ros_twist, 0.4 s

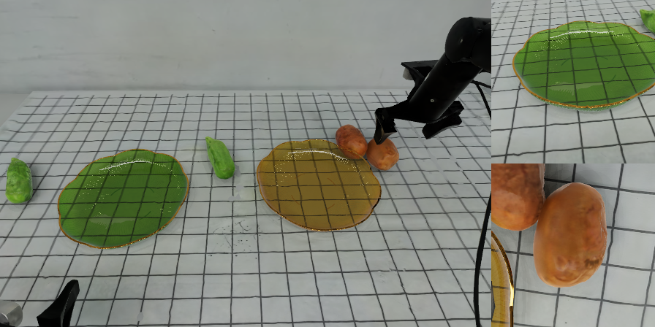R 485 -304 109, 24 3 -97, 13 -99 0, 99. L 172 285 134, 94 -6 -34, -9 -99 -6, 102. Camera 13 20 503, 71 -1 -71, -2 -100 0

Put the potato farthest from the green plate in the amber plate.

right_twist: {linear: {x: 0.025, y: -0.007, z: -0.124}, angular: {x: 0.33, y: 0.07, z: 0.09}}
right_gripper: {position: 0.092}
left_twist: {linear: {x: 0.000, y: 0.000, z: 0.000}, angular: {x: 0.00, y: 0.00, z: 0.00}}
left_gripper: {position: 0.102}
